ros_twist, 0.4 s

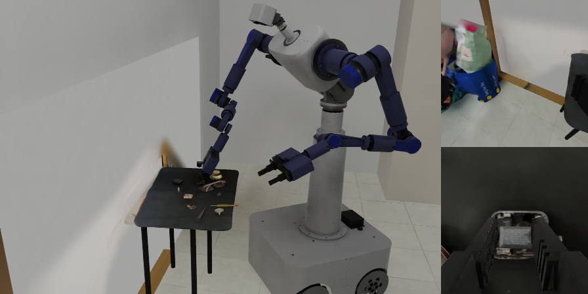R 434 -169 31, 44 -15 -89, -33 -95 0, 22. L 379 429 279, 93 -1 -36, -2 -100 -3, 82. Camera 1007 1675 898, -32 -88 -34, -94 34 0

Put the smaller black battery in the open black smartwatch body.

right_twist: {linear: {x: 0.000, y: -0.004, z: -0.011}, angular: {x: 0.00, y: 0.00, z: 0.00}}
right_gripper: {position: 0.016}
left_twist: {linear: {x: 0.000, y: 0.000, z: 0.000}, angular: {x: 0.00, y: 0.00, z: 0.00}}
left_gripper: {position: 0.082}
